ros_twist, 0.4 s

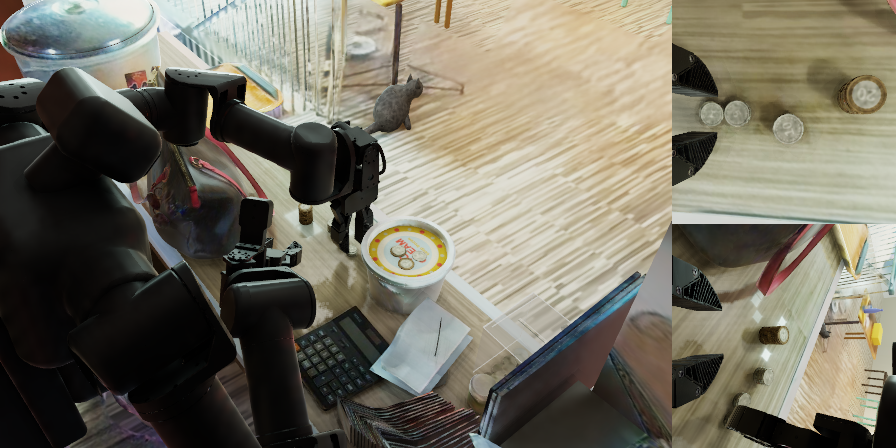R 355 76 68, 67 55 -50, 64 -77 0, 39. L 494 33 34, 0 0 -100, 100 0 0, 31. Camera -88 -688 936, 44 59 -68, 79 -61 -1

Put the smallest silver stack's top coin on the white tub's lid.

right_twist: {linear: {x: 0.000, y: 0.000, z: 0.000}, angular: {x: 0.00, y: 0.00, z: 0.00}}
right_gripper: {position: 0.040}
left_twist: {linear: {x: 0.002, y: 0.000, z: -0.007}, angular: {x: 0.00, y: 0.00, z: 0.00}}
left_gripper: {position: 0.032}
